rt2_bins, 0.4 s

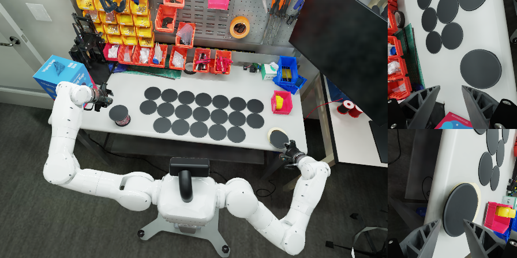R 342 -521 54, 69 13 -71, 69 14 71, 32. L 495 448 222, 50 -17 -85, -80 27 -53, 32. Camera -194 -13 1202, 48 1 -88, 5 -100 2

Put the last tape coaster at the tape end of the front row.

0 143 131 114 128 128 128 155 128 128 128 128 128 128 154
